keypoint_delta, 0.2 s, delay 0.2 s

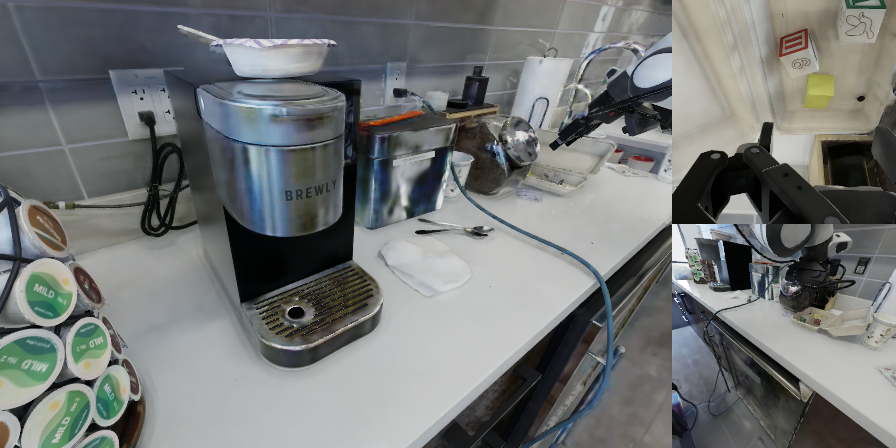R 648 259 914, -30 83 47, -84 0 -54, 75. Camera 377, 1 50 86, 100 -2 0

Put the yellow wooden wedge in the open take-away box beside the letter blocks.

R498500489506502501497501498
